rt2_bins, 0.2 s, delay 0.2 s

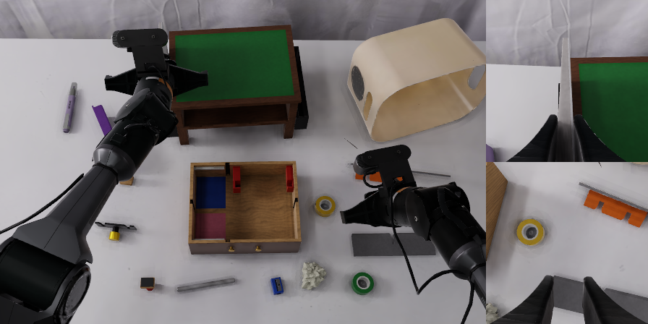R 335 -211 137, 40 11 -91, 24 -97 -1, 22. L 552 160 221, 82 7 -57, 8 -100 -1, 11. Camera -9 8 972, 45 1 -89, 2 -100 0

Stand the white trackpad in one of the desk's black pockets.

0 128 128 128 128 128 128 199 128 128 124 128 128 128 255
